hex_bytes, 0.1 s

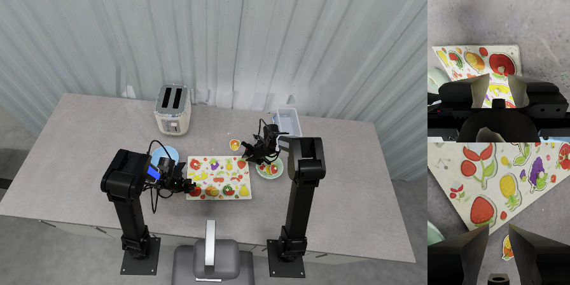R 167 968 501, -53 84 12, -78 -53 32, 24. L -82 993 361, 56 82 13, -82 53 20, 30. Camera 1037, 2 86 52, 100 -2 0

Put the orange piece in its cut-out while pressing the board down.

7C38308128318068E5BD781E8037F98237D68C8AB7
